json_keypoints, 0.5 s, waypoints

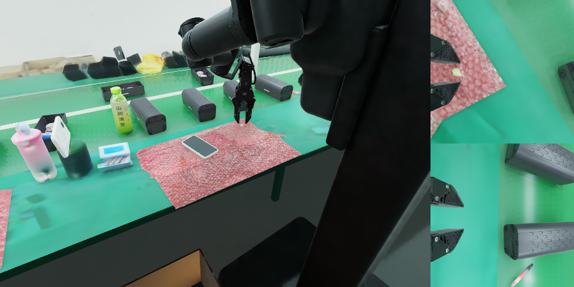R 333 -346 163, 50 -2 -87, -4 -100 0, 32. L 380 -28 31, 0 0 -100, -56 -83 0, 28. Camera -377 595 552, 70 -45 -55, -54 -84 0
{"right": {"points": [273.7, -343.5, 267.3, 334.4, -319.9, 163.2, 332.3, -371.8, 163.2]}, "left": {"points": [379.4, -27.6, 151.1, 366.2, -47.8, 31.1, 393.0, -7.9, 31.1]}}

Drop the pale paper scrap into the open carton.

{"right": {"points": [273.7, -343.6, 267.3, 334.3, -319.8, 163.2, 332.3, -372.2, 163.2]}, "left": {"points": [379.8, -26.8, 134.2, 366.7, -46.6, 14.2, 392.8, -7.4, 14.1]}}
